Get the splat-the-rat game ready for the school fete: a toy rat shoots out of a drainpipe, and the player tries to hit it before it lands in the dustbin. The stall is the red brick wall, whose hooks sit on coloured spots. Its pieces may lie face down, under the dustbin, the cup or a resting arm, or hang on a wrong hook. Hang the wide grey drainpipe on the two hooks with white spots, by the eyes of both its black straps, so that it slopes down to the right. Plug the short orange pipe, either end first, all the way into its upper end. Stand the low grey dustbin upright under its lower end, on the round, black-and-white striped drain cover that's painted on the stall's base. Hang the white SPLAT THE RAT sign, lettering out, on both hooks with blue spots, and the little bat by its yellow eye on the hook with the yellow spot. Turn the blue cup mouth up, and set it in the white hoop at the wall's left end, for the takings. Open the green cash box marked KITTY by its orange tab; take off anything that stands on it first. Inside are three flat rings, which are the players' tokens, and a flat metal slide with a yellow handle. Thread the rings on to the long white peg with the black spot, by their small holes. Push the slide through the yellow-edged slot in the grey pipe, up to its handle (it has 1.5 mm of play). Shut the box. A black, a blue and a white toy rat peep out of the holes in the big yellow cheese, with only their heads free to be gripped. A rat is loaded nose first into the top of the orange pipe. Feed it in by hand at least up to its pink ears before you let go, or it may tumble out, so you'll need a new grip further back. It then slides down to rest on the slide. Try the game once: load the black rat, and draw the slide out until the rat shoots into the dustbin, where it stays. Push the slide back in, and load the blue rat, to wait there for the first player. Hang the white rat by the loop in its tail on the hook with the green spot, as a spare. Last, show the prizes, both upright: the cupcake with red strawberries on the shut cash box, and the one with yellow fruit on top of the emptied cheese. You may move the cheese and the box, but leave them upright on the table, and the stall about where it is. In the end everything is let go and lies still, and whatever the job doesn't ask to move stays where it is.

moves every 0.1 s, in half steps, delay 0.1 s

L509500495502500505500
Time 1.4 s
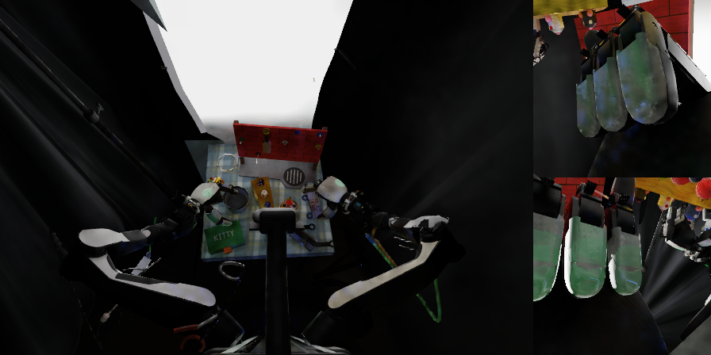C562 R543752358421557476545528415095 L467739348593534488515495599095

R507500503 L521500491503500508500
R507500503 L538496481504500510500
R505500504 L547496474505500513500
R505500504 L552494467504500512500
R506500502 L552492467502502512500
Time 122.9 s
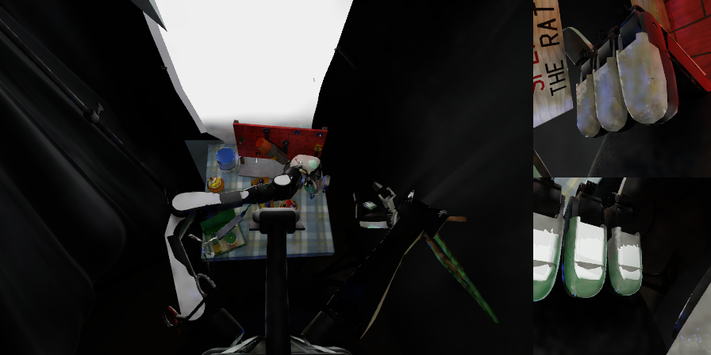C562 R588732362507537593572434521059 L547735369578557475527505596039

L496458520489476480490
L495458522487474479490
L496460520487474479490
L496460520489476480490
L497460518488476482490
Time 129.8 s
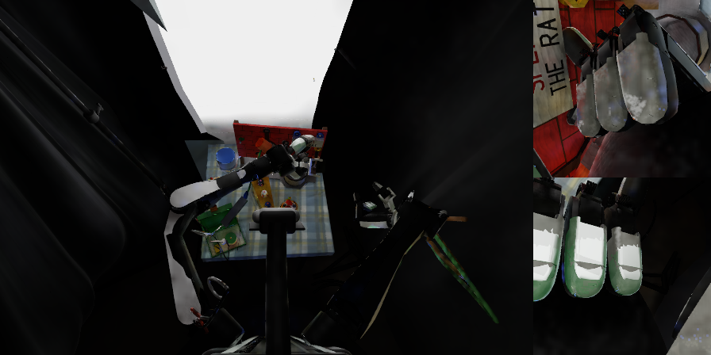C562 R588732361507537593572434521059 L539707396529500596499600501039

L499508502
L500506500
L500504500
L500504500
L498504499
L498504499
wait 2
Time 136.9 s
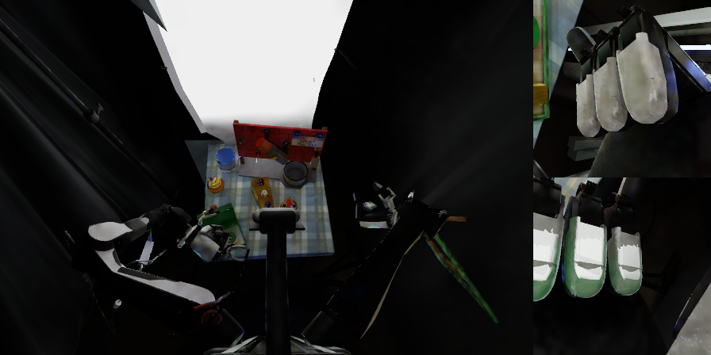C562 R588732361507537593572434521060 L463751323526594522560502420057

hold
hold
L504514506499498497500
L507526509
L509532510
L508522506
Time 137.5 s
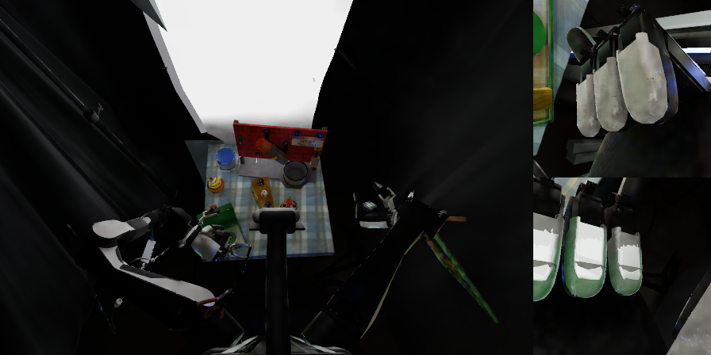C562 R588732361507537593572434521060 L463754324527594521561501421057

L508518506
L505516504
L505518504
L506516502
L506516502
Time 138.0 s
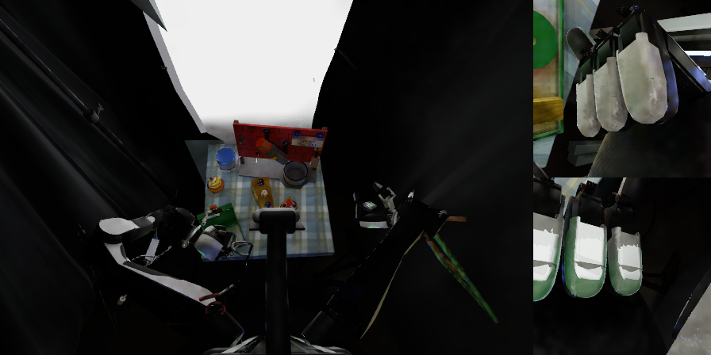C562 R588732361507537593572434521060 L465758326527594521561501421057

L504514502
L501510503500500500460
L501506503498500499460
L500502500500500500460
L500500500500500500464
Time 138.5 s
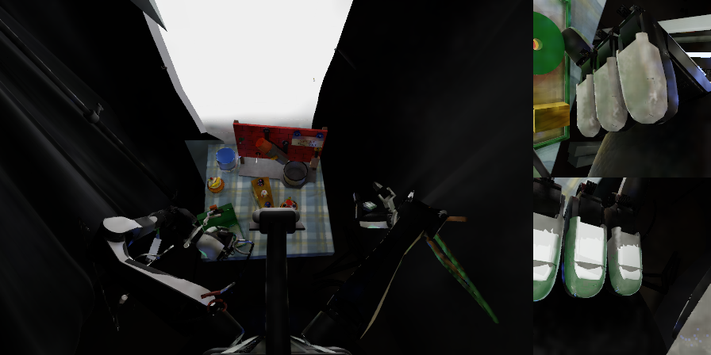C562 R588732361507537593572434521060 L465760326527594521561500421040

L500500500500500500464
L500502500500500500464
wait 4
L500486500
L500472500
L501452503504502502490
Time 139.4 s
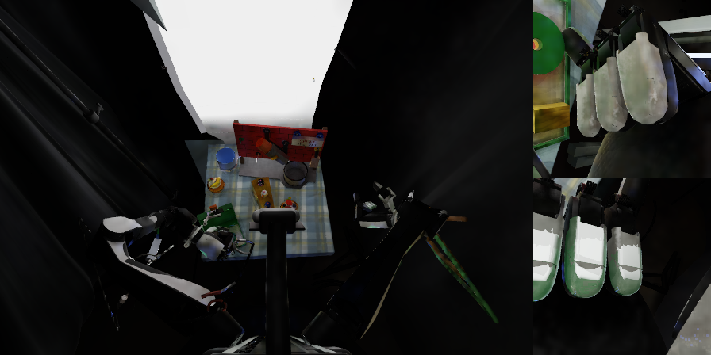C562 R588732361507537593572434521060 L465759326527594521561500421040

L501436507508504501490
L508438518518512503490
L510446528527518507490
L514456538534520507490
L519460543536520506490
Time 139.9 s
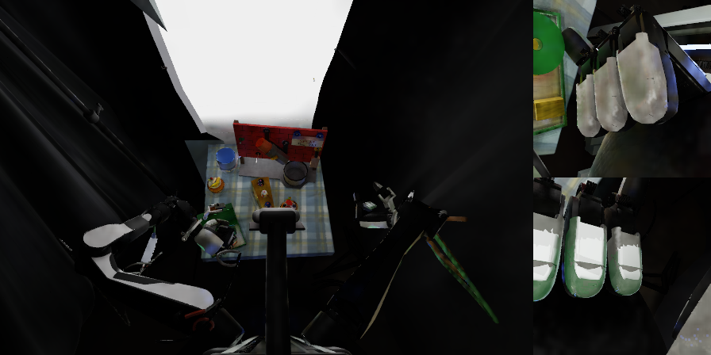C562 R588732361507537593572434521060 L467748329525592530553513416040

L522464546536520508490
L523466550534520507490
L524468551534520507490
L526472552533520509490
L525472554535520510490
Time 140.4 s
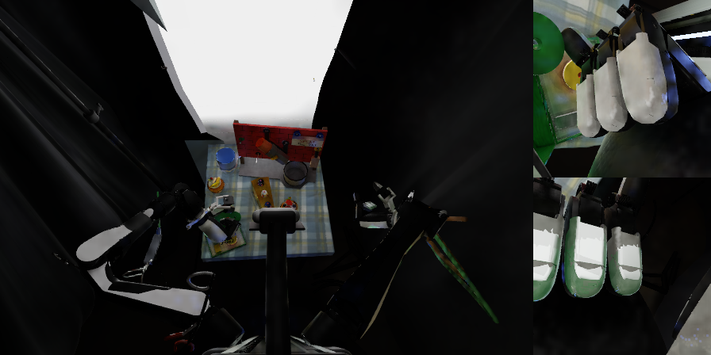C562 R588732361507537593572434521060 L471741340525583551537540416040

L527472556535520510490
L527474556533520509490
L526476558532520511490
L526478558534520512490
L528480559534520512490
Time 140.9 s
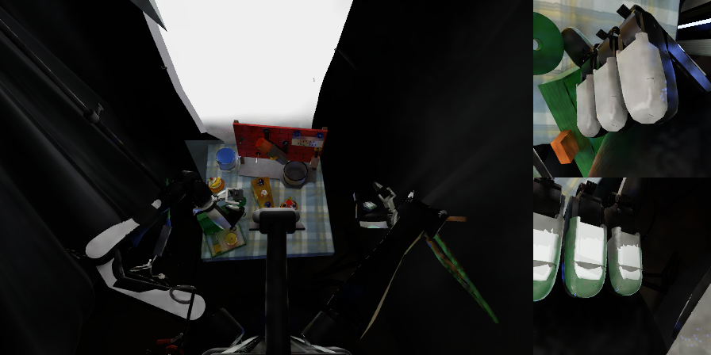C562 R588732361507537593572434521060 L476735354527568568518566427040

L526482558532518511490
L527484561534518512490
L526488563534518512490
L526490563534518512490
L526496563533518514490
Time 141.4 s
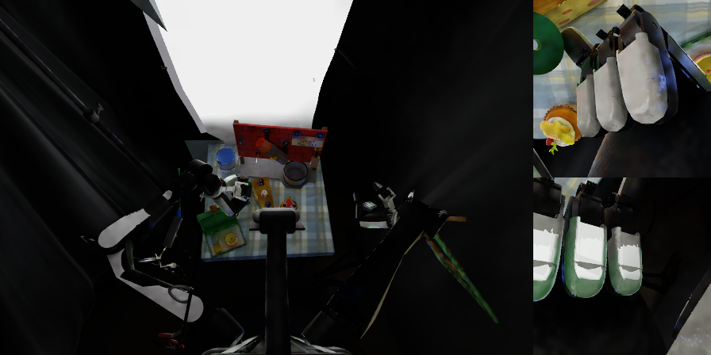C562 R588732361507537593572434521060 L482732369533549581498586449040

L526498563533518514490
L520498541521512507490
L518502535516508504490
L516506535515508506490
L510510539517508507490
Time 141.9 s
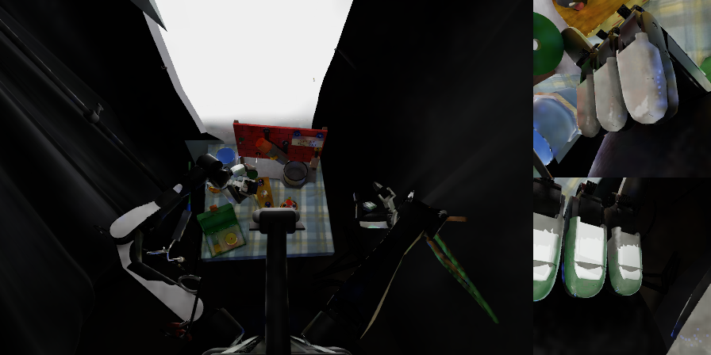C562 R588732361507537593572434521060 L486732379539536585487593466040

L513508531514508503490
L507504520507504503490
L505504515506502502490
L505504515506502502490
L504506517507502503490
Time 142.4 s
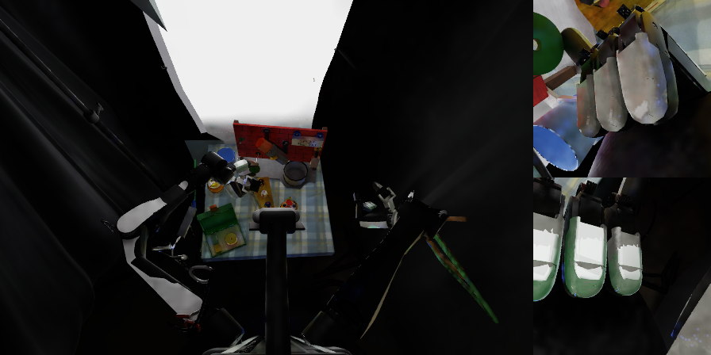C562 R588732361507537593572434521060 L488734385542530586483595475040

L504504517506502502490
L505504515506502502490
L504504517506502502490
L502504512
L500502506
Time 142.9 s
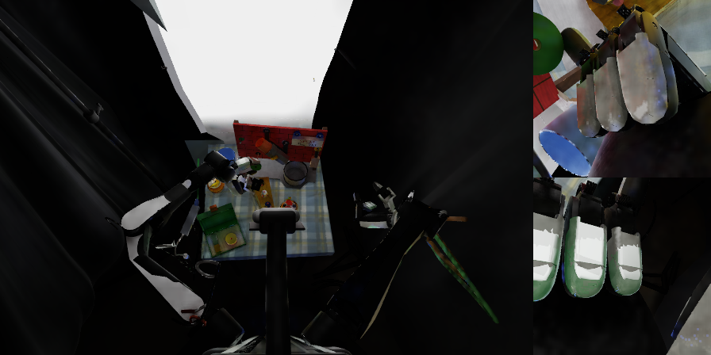C562 R588732361507537593572434521060 L489735388543527586480596480040

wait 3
L497498501
L496498500501498498490
L496498505
L499500508
L500502511501500498490
L500504515
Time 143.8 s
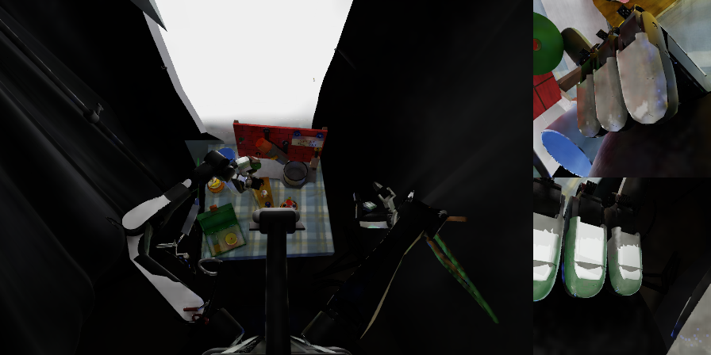C562 R588732361507537593572434521060 L489735390543525587481596481040

L502504512
L504502512
L504502512
L502502510
L502502512
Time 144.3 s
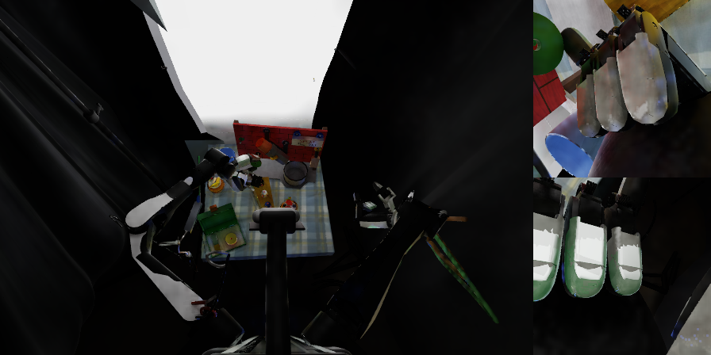C562 R588732361507537593572434521060 L489736393543525587482596481040

L501502513
L501502513
L501504513
L500504515
L501502513
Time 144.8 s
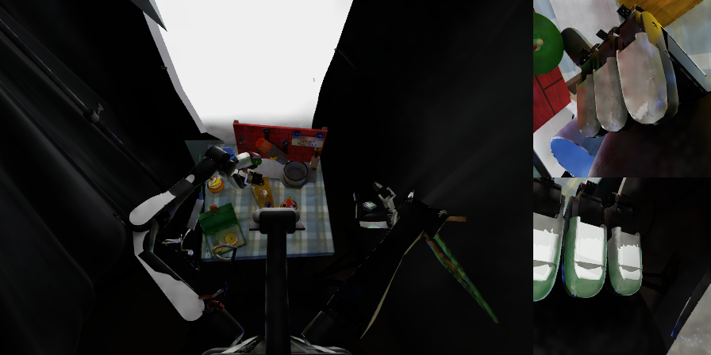C562 R588732361507537593572434521060 L490736395543525587482596481040

L500502515
L502502516
L502502516
L500504515
L500504515
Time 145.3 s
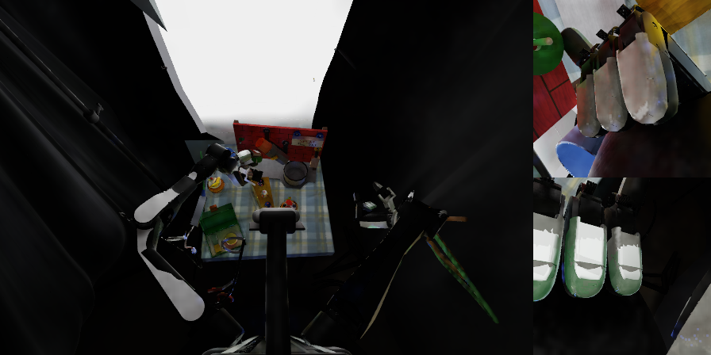C562 R588732361507537593572434521060 L490737398543525587482596481040

L500502515
L501502513
L502502512
L499502508
hold
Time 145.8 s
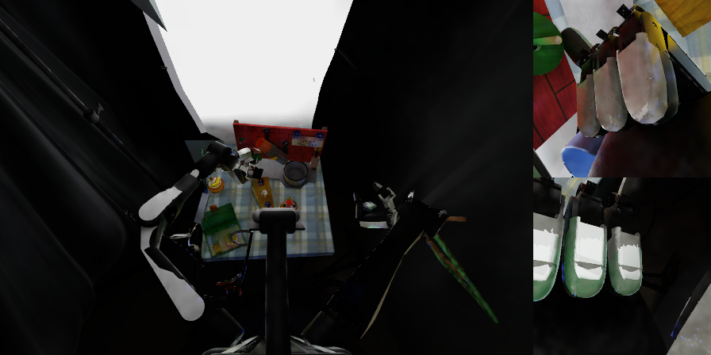C562 R588732361507537593572434521060 L490737401543525587482596481040

hold
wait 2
L499500502500500500523
L500500500500500500523
L500500500500498500519
L500498500502498501512
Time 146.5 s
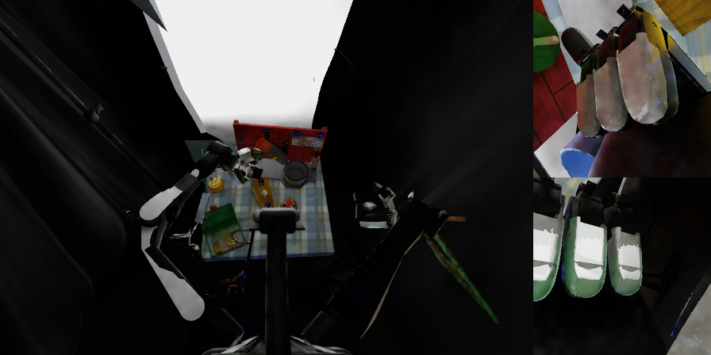C562 R588732361507537593572434521060 L490738401543526586481596481047

L502496501503500499509
L503494503501500498507
L503494503501500498506
L503496503503500499505
L501496503503500499505
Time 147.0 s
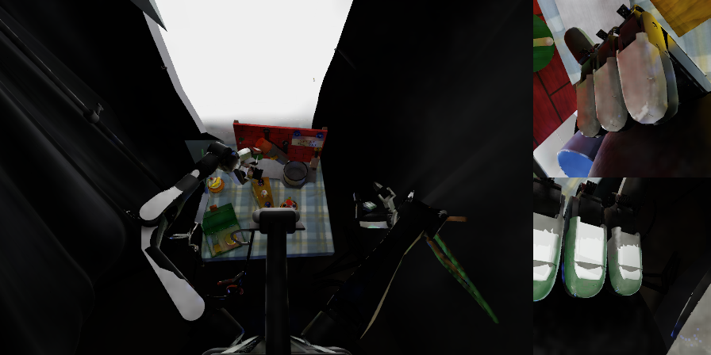C562 R588732361507537593572434521060 L490739401543526586481596480052

L501496503501500498505
L503496503501500498505
L501496503500500500505
L499498502500500500505
L499496502500500500505
L499498502500500500505
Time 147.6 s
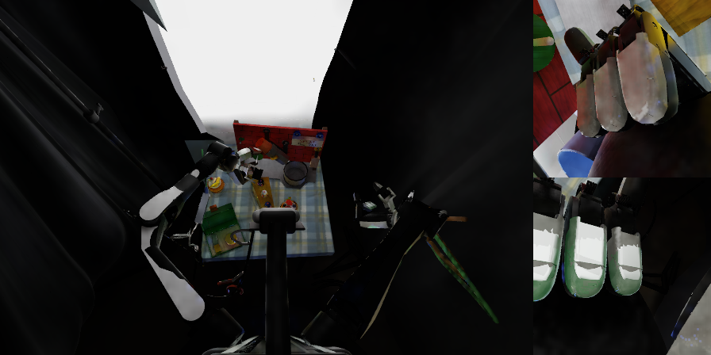C562 R588732361507537593572434521060 L490739401543526586481596480052

L499498502500498500505
L499498502500498500505
L499498502500500500505
L501498503503500499505
L499498502503500499505
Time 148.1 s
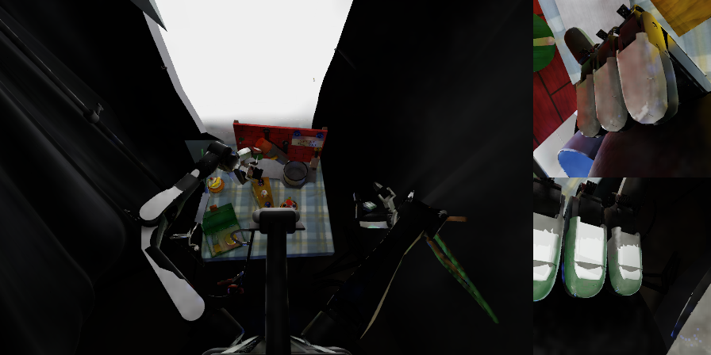C562 R588732361507537593572434521060 L490738401543527586481596480052

L496496490500500500505
L491494479500500500505
L480490459498500499505
L469496440495502502505
L459500420485498500505
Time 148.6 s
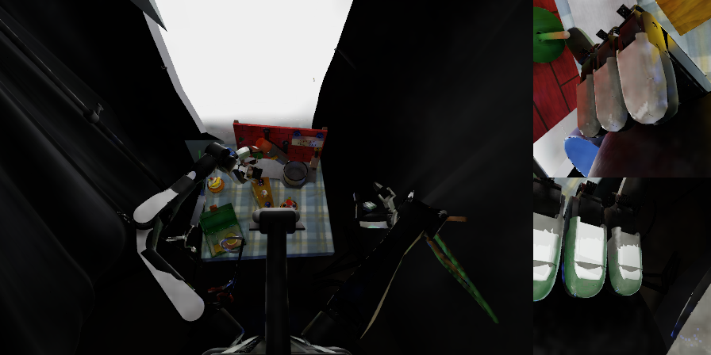C562 R588732361507537593572434521060 L489734398542522588485597483053

L454496416476492495500
L466502436480494496500
L469504440477492493505
L470504431472486490505
L473502419467484486505
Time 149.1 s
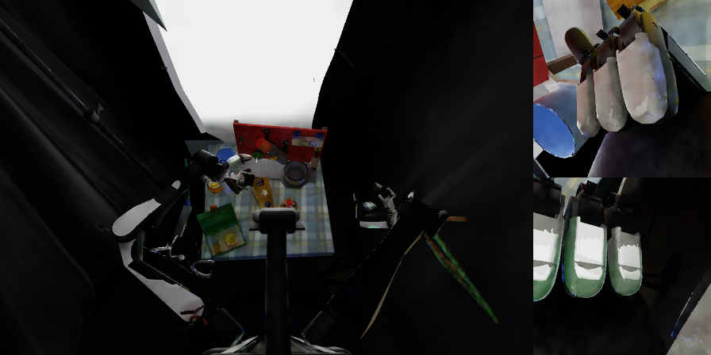C562 R588732361507537593572434521060 L483730387536530588494595470053

L473506419467486486505
L474510422465486486505
L476512423465486486505
L476518421465486486505
L477520419467486486505
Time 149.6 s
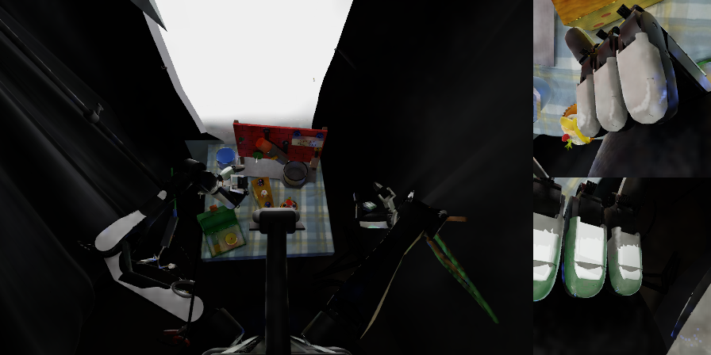C562 R588732361507537593572434521060 L479728373529545585517585450054

L474526420466484488506
L476526421466484488506
L476530421464484487506
L476530421465484486505
L474534420466484488505
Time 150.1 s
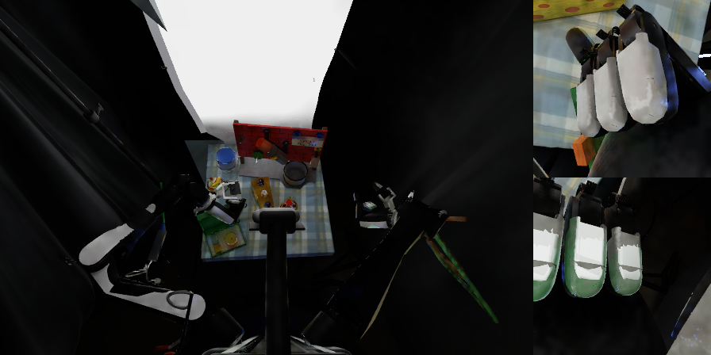C562 R588732361507537593572434521060 L475731358523561576538566435056

L473534419466484488505
L474534420466484488505
L476534423465482490505
L477534424465482490505
L479534424465482490505
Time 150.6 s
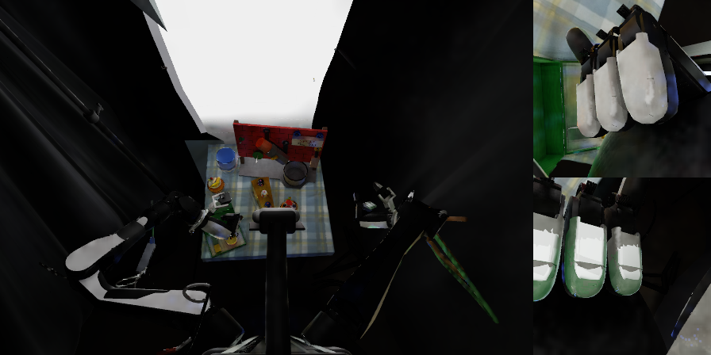C562 R588732361507537593572434521060 L470738344519576563557543431057

L480536429465482490500
L481536431463482489500
L482538434464482492500
L486536440466484493500
L491526453475488492500
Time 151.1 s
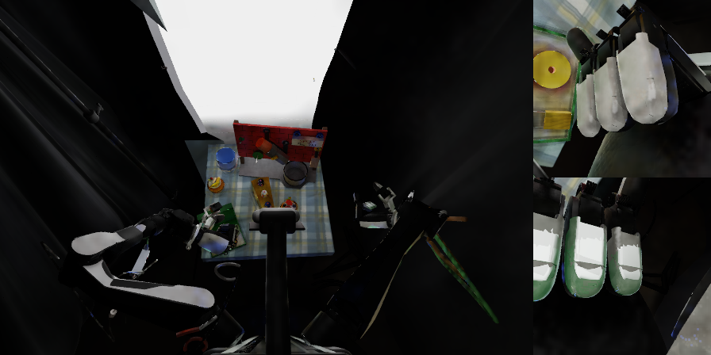C562 R588732361507537593572434521060 L466745332516587546573521435057

L494522461480490492500
L498520462482492492500
L499518465482494492500
L502514468484496491500
L503510471486496492500
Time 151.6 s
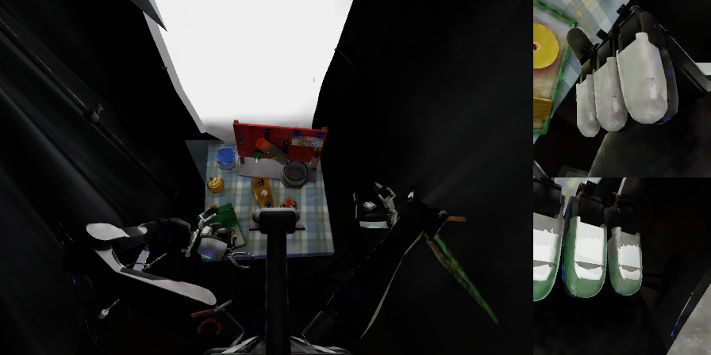C562 R588732361507537593572434521060 L463750327515592536580510441057

L504512476488494493500
L503512477488494493500
L503512477486494492500
L504506480490498492500
L504500484496502494500
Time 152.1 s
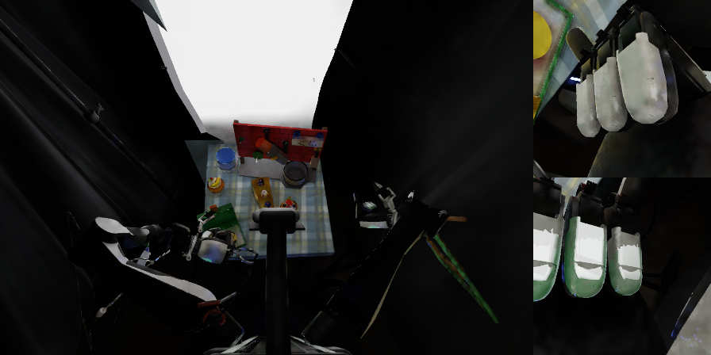C562 R588732361507537593572434521060 L463753325516594531584503447057

L504498484
L503496486
L505496487
L505496487
L504498491
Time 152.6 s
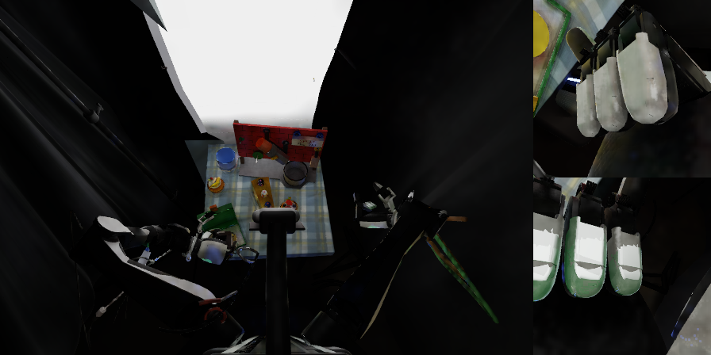C562 R588732361507537593572434521060 L463753324517594530584502446057

L502500494
L502500496
hold
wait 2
L505512504
L510524508
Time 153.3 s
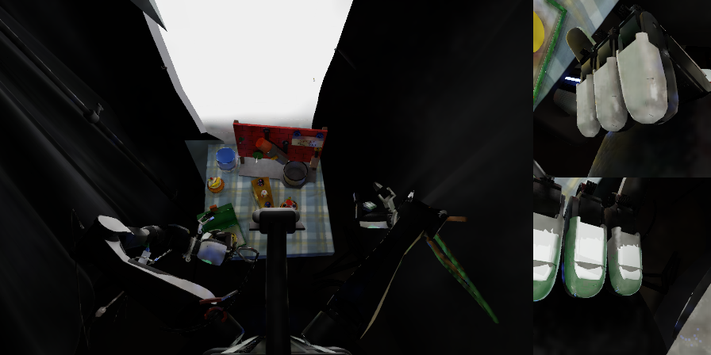C562 R588732361507537593572434521060 L463753323518594529584501446057

L511528511
L507520509
L506516507
L504514506
L504516506
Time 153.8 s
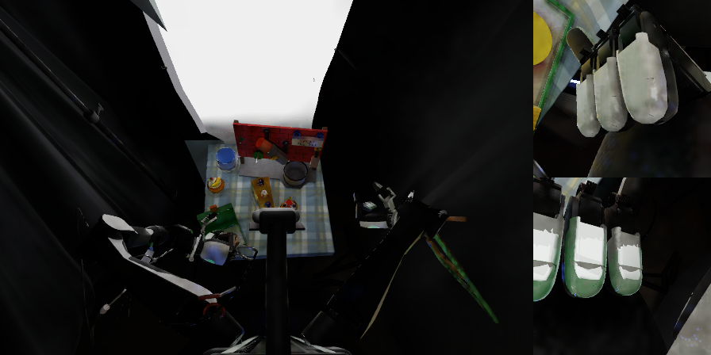C562 R588732361507537593572434521060 L465758325518594529584500446057

L504516506
L504516506
L504514506
L502508505501500498460
L501502503501500498460
